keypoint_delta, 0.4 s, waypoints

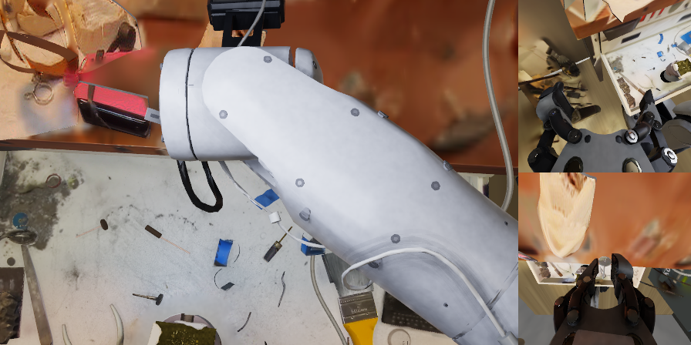R -46 659 195, 1 97 25, 100 -2 1, 21. L -623 641 4, 37 60 71, 89 0 -46, 121. Camera 998, -9 97 21, 100 9 0

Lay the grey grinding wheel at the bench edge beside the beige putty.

R499512506522499499480500498
